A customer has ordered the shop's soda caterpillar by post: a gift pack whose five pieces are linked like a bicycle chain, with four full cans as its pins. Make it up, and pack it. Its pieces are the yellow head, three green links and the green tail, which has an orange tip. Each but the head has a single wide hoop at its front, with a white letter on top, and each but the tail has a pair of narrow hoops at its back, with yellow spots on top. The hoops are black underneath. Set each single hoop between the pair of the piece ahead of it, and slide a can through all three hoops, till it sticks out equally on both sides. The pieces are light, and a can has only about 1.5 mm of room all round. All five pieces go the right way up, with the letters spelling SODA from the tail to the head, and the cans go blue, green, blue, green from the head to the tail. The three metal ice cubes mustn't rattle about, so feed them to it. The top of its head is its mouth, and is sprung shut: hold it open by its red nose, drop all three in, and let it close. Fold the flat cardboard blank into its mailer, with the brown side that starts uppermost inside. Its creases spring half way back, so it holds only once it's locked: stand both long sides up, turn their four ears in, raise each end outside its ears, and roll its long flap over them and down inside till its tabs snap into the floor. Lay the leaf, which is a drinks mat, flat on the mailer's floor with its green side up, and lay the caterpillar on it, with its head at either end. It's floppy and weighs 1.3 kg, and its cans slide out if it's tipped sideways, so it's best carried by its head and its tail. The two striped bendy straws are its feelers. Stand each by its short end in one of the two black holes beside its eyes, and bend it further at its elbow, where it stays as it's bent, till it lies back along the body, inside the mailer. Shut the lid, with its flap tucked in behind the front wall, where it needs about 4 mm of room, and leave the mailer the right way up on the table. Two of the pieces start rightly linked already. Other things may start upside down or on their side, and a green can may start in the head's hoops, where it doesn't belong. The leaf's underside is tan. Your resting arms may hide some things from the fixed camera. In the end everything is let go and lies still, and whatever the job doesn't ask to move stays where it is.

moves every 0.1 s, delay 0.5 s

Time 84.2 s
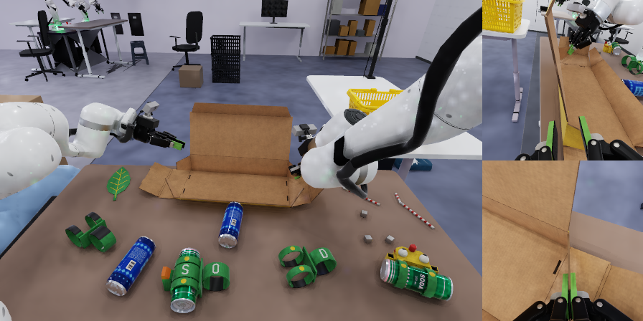C533 R549639440478582552592500539004e594524320 L452626464594529480489471405034e383578361

L499498500500500500466
L500499500500500500470
L500499500500500499481
L500500500500500499491
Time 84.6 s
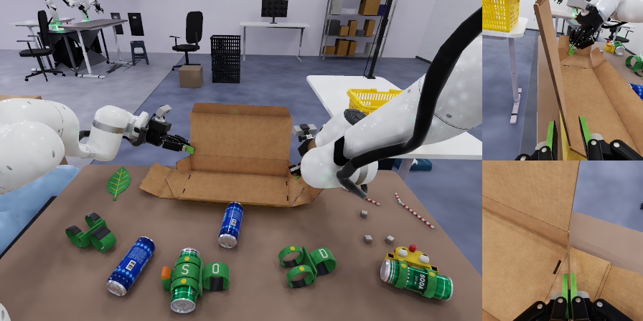C533 R549639440478582552592500539004e594524320 L459627463594529480489471405034e386576361

hold
hold
hold
hold
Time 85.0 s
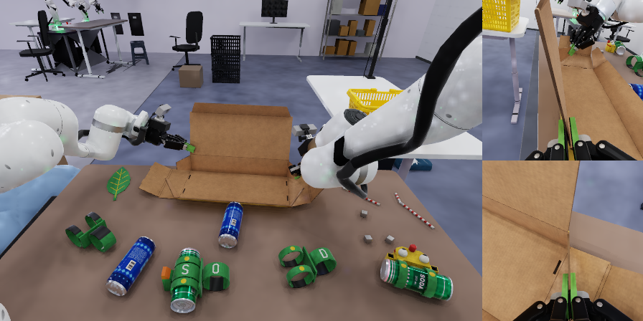C533 R549639440478582552592500539004e594524320 L459627463593530481490471405006e385575360

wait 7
R500504499 L500503500
R500507499 L500506500
R500508493 L500507496
R500505488501501500497 L500504492501501501496
R500502484 L500501488
R500501483501501500497 L501502488501501501496
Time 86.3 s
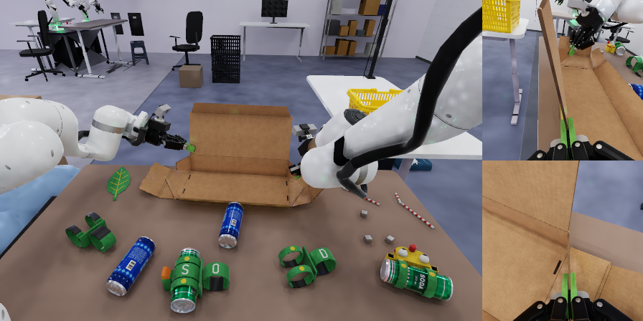C533 R549639440478582552592500539004e594524320 L459627463594529481489471405004e385575360

R501501485 L501503488
R501501486501502499497 L501502489501501501496
R500501485 L500501489502501501496
R499501485 L500501489
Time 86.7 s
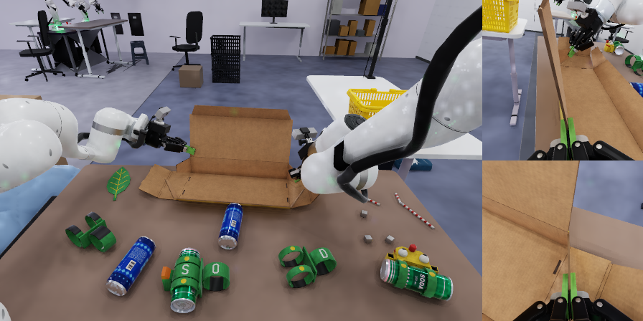C533 R548641438478582553593500538004e593524320 L459628461594529480488472405004e385574360

R501501490 L500502493
R502500492501501500497 L501502495
R501500492 L500502495501500501496
R500500490 L500502493
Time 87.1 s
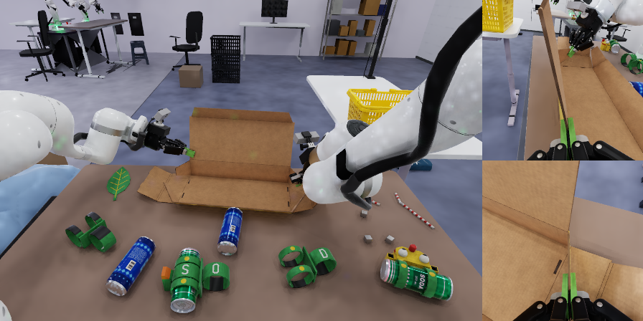C533 R548642432479581555593500536004e592523317 L459628456593529479487473405004e383569358

R500500492 L500501495
R500500493 L500502496501500501496
R500500492501501500497 L500502495
R500500493 L500502496
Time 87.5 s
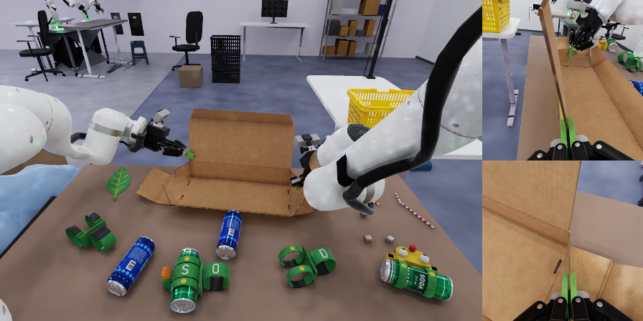C533 R548642429480581555593499536004e590521315 L460628453593529478486474405004e382565357

R500500496 L499501498
hold
hold
hold
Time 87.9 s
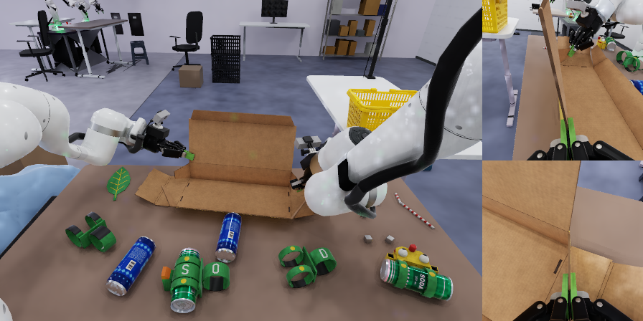C533 R548642426480580556594499535004e590521313 L460628451593530478485475404004e382563356

hold
hold
hold
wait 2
L500501500500501500520
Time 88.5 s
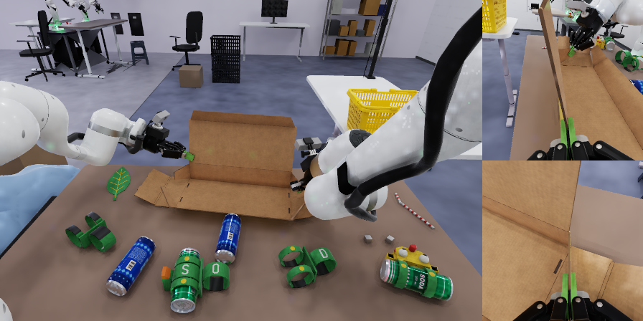C533 R548642425480580557594499535004e589520312 L460628450593530478485475404004e381562356

L500500499500501500520
L500500499500501500518
L501500499500500500508
L489496502
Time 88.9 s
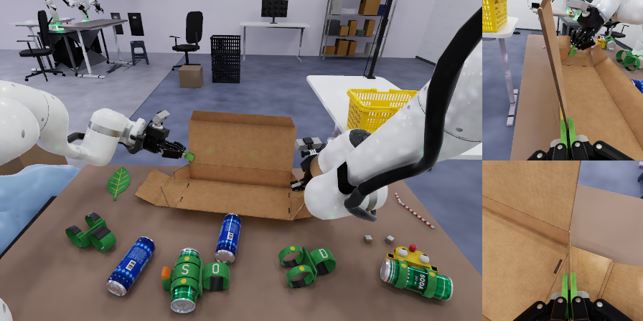C533 R548642425480580556594499535004e589520312 L460629451593530478486475404004e381562355

L477492505
L472487496504502511500
L477487485508503522500
L493486474511503531536
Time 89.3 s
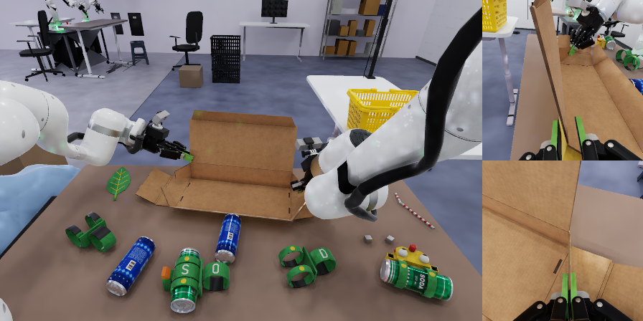C533 R549642425480580556594499534004e589520312 L459629451593530478486475404024e381562355

L499492469511502533536
L499503468511503533532
L497505470511503532523
L496503471510504533513
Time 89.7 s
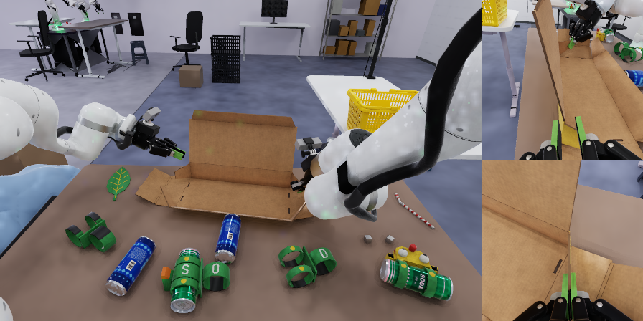C533 R548642425480580556594499535004e589520312 L450626451589540479487478403024e381557352

L496503470510504533500
L497502471509504533500
L495502471509504533500
L495507482506503522500
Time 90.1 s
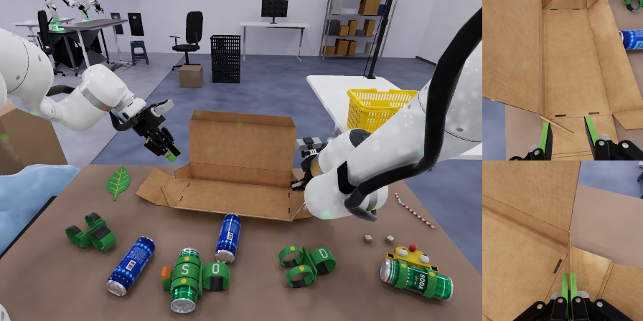C533 R548642425480580556594499535004e589520312 L448623439559579486491489401052e392532336

L498513492503501511500
L496512500
L499505502
L504497500
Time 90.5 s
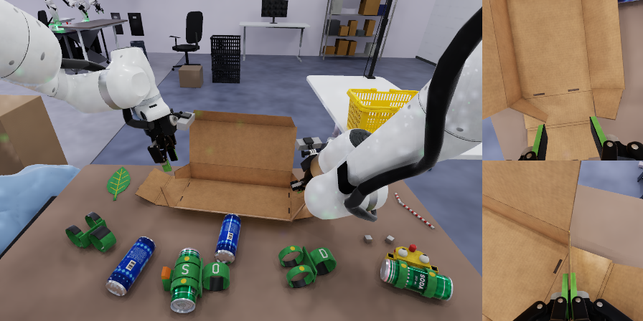C533 R548642425480580557594499535004e589520312 L446623427515599496487498401060e402521321

hold
hold
hold
L498502486499501500506
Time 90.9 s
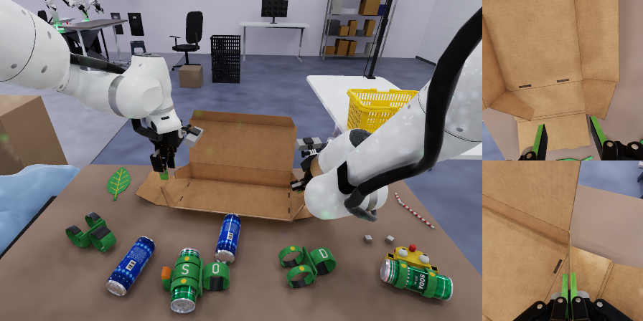C533 R548642425480580557594499535004e589520312 L444627423500600501485501401060e405520317

L495504472500502500506
L495511474
L497516486
L501518503
L502513510
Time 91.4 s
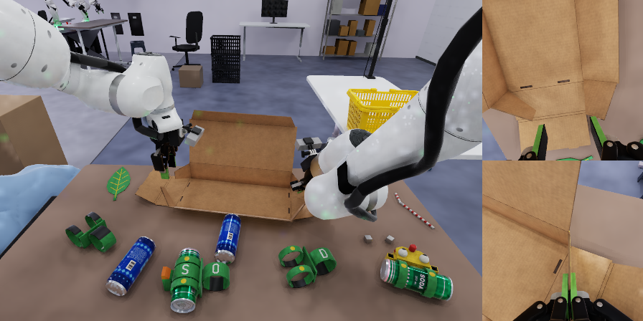C533 R548642425480580557594499535004e589520312 L445626423500600500485500401061e405519316

L502503513
L502499512
L502499512
L503500513
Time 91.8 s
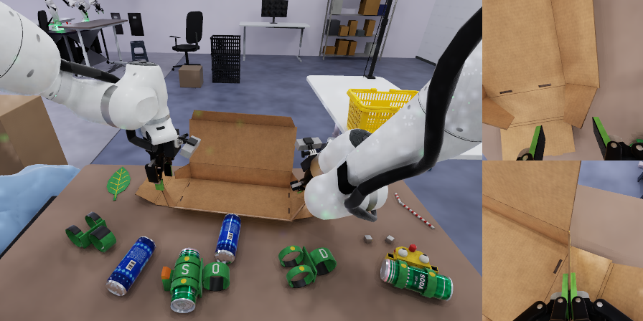C533 R548642425480580557594499535004e589520312 L443631415500600501484501401066e405517311

L503502514
L503503513
L503505513
L503505512
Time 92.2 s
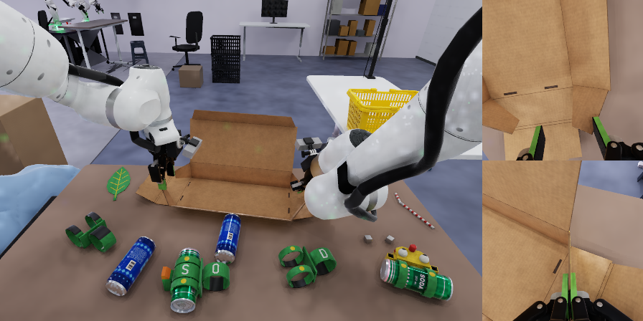C533 R548642425480580557594499535004e589520312 L444632419500600501484501401066e405519315

L503505508
L503505506
L503506505
L503507507
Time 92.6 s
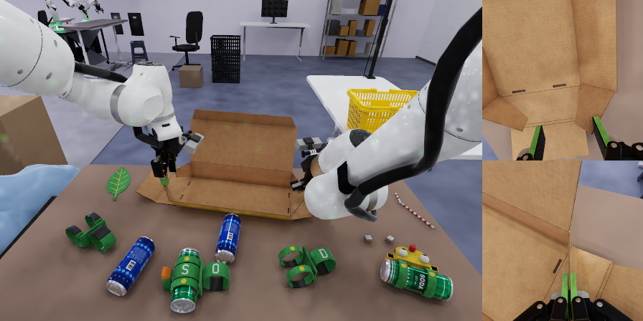C533 R548642425480580557594499535004e589520312 L444632424500600501484501401066e405521319

L502506505
L502506504
L503506505
L502505505
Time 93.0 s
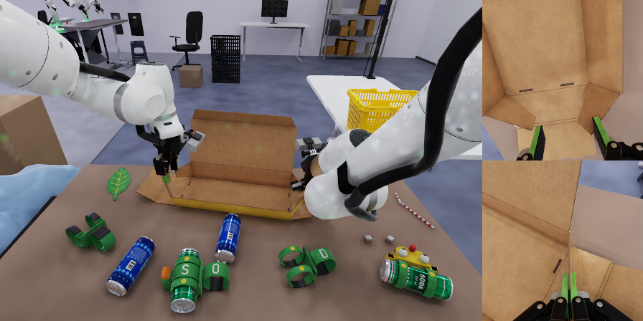C533 R548642425480580557594499535004e589520312 L445632428500600501484501401066e405522322

L502504502
L501503499
L501503499
L501503499
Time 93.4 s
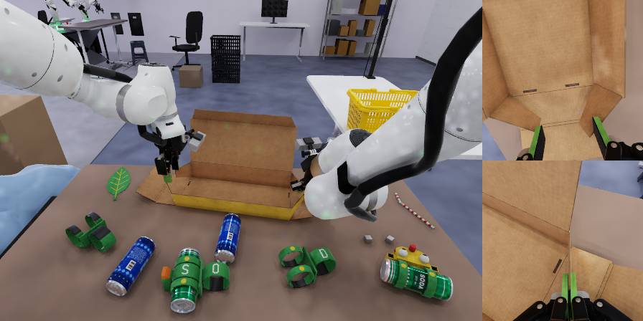C533 R548642425480580557594499535004e589520312 L445634430500600501484501401066e405524324

L501503499
L501503499
L501503499
L500503499
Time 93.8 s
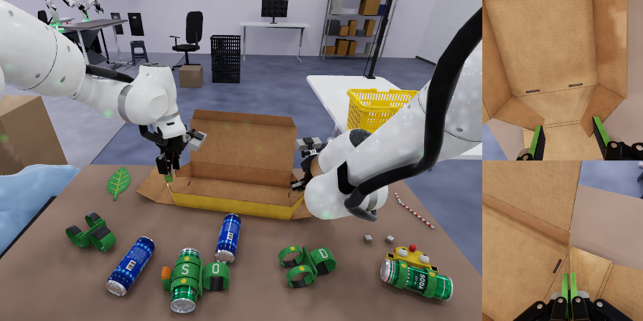C533 R548642425480580557594499535004e589520312 L446634431500600501484501401066e405524325

L500499502
R502500500 L499497501
R502500500 L500498500
hold
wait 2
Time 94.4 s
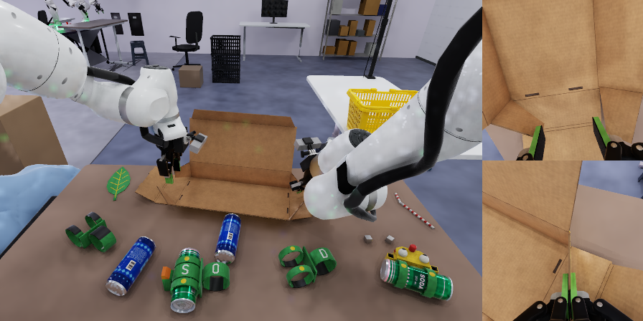C533 R548642424480580556594499535004e589520312 L446635430500600501484500401066e406525326

hold
hold
hold
hold
hold
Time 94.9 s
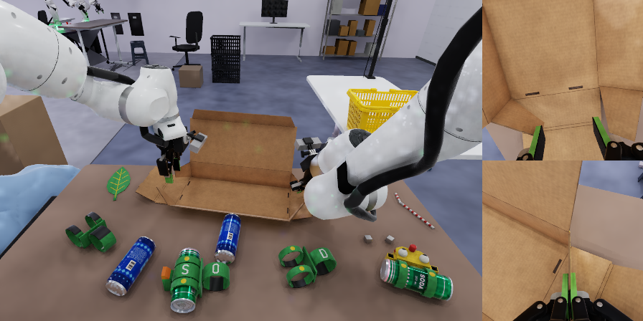C533 R548642425480580556594499535004e589520312 L446635430500600501484501401066e406525326

hold
L496487492499501500508
L492475483499503500508
L490478470500502499505
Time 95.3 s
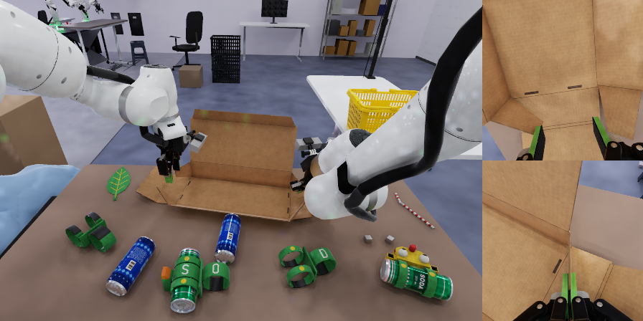C533 R548642425480580556594499535004e589520312 L446635430500600501484501401066e405524325

L492494464
L495508471
L497514485
L497518492
L500519500
L502514507
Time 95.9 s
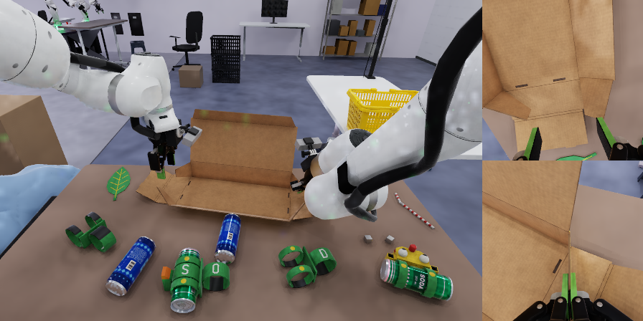C533 R548642424480580556594499535004e589520312 L443627422499600500481500402074e405520317

L503504513
L503503512
L503500511
L504498510
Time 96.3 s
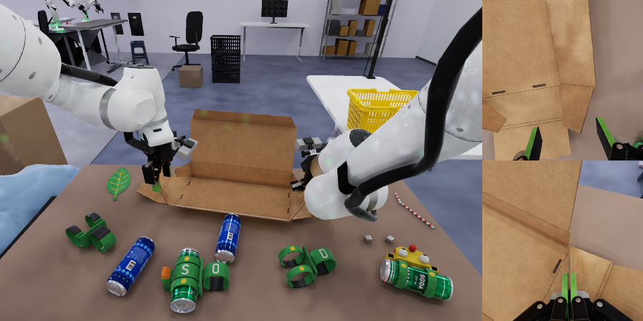C533 R548642424480580556594499535004e589520312 L441634415500600500481500402074e404518313

L506498510
L506499511
L506500512
L504500511
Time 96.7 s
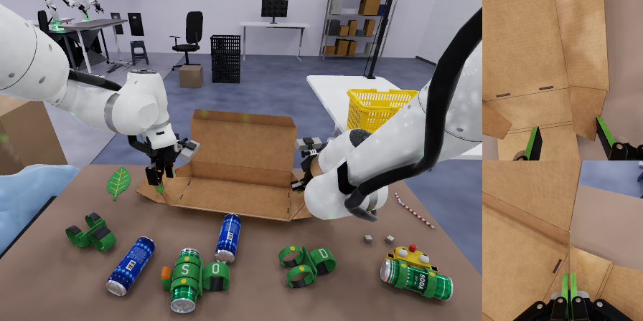C533 R549642425480580557594499534004e589520312 L442635420500600500481500402074e404520317

L504500510
L505501510
L504503511
L502503510
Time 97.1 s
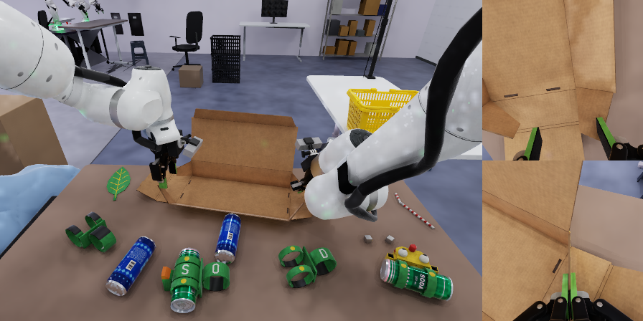C533 R548642425480580557594499535004e589520312 L444634423500600500481501402074e405521320

L500502506
L501501505
L502501506
L501502507
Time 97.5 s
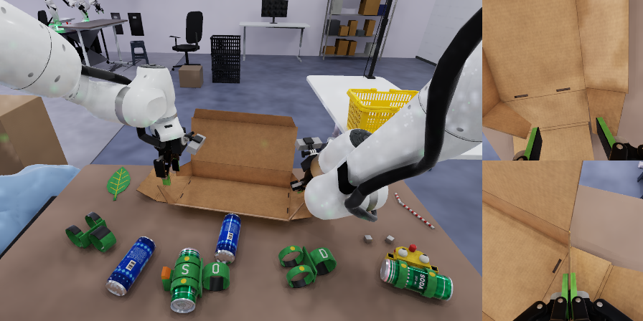C533 R548642425480580557594499535004e589520312 L446634427500600500481500402074e405523323

L501502506
L501502505
L501501503
L500501502
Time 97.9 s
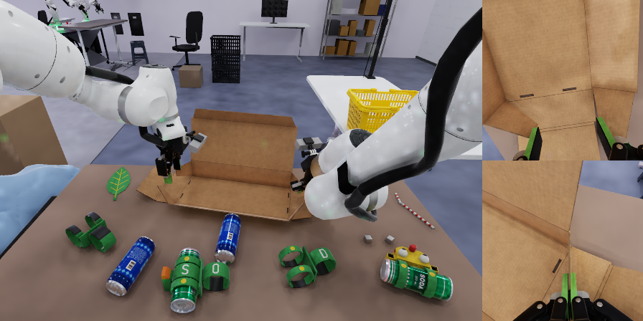C533 R548642425480580557594499535004e589520312 L446635430500600500481500402074e405524325

hold
hold
hold
hold
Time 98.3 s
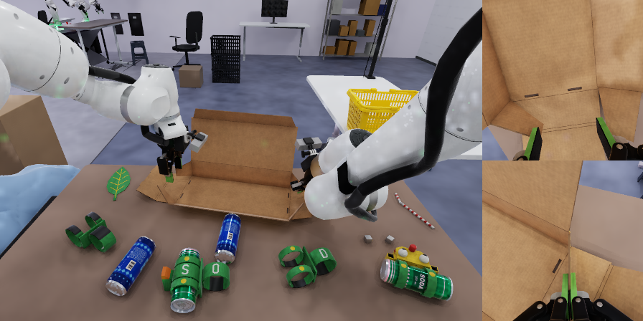C533 R548642424480580557594499535004e589520312 L447635432500600500481500402074e406525327

L500489500
L500477499
L498468495501486497500
L497469492502472493500
L495476490502465491460
L496480490502463490460
L496483487501463489460
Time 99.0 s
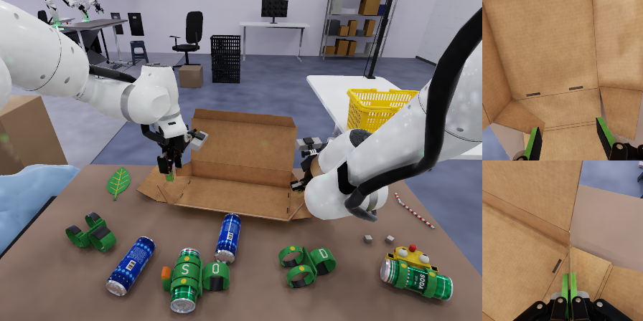C533 R548642424480580557594499535004e589520312 L446633432500600501481501402074e406525326

L494484485500463488470
L491489481498463488481
L491493480498463487491
L491501479497464486500
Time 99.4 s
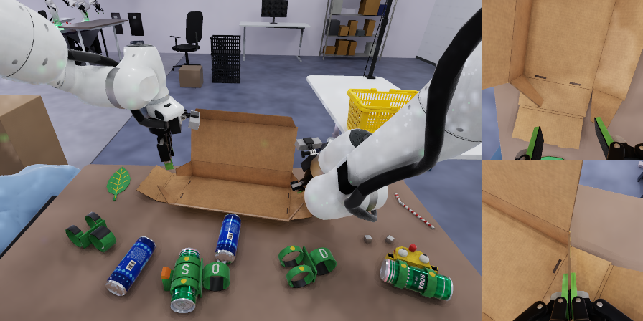C533 R548642424480580557594499535004e589520312 L445619430510599505530502405059e404519315

L490505479496464486500
L491511481494465486500
L493514484493465485500
L494519488492466484500
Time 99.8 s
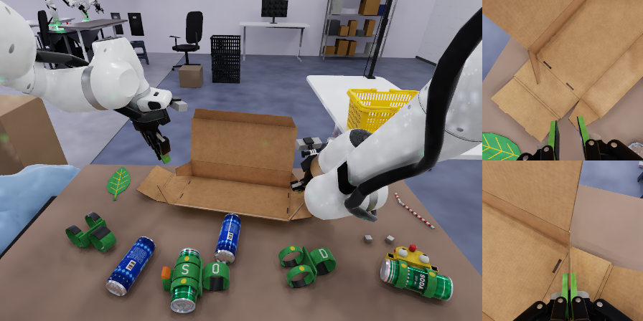C533 R548642424480580557594499535004e589520312 L442614423522597512576490436029e402514304

L495521491491466483500
L497520492493473486500
L497520493495481490500
L498511497497491495500
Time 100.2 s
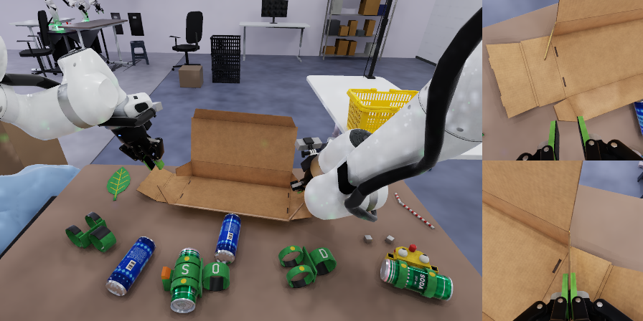C533 R548642424480580557594499535004e589520312 L438618415534592518594468485029e402512295

L500504500
L500498502
hold
hold
